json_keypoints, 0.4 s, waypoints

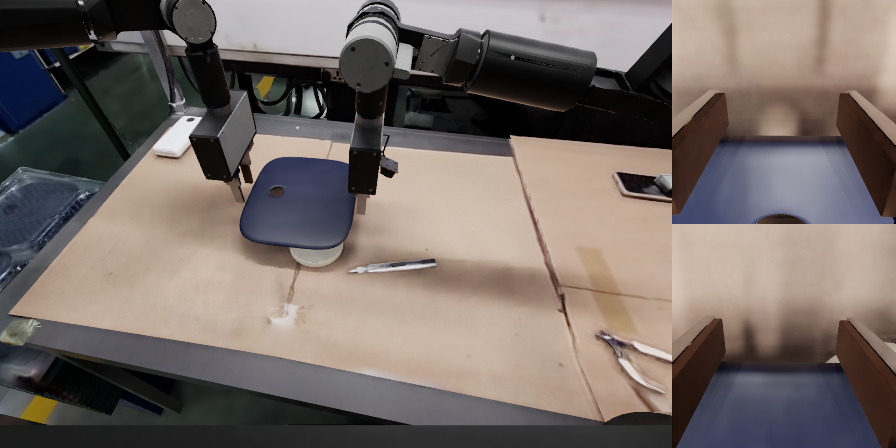R 560 -47 66, 1 0 -100, -99 14 -1, 46. L 593 185 65, 0 0 -100, 99 -14 0, 47. Base. Head 0 50. Camera 134 1 499, 64 0 -77, 0 -100 -1
{"right": {"points": [559.6, -46.9, 186.5, 593.0, -51.5, 66.7, 527.5, -42.2, 66.3]}, "left": {"points": [592.8, 184.5, 185.3, 626.2, 180.3, 65.4, 560.2, 189.5, 65.2]}, "base": [0.0, 0.0, 0.000], "head": [0.000, 0.873]}

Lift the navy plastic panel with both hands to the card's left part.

{"right": {"points": [559.8, -46.7, 186.5, 592.9, -51.4, 66.6, 527.7, -42.2, 66.3]}, "left": {"points": [592.9, 184.4, 185.2, 625.8, 180.5, 65.3, 560.6, 189.5, 65.2]}, "base": [-4.0, 19.3, 0.035], "head": [0.000, 0.871]}
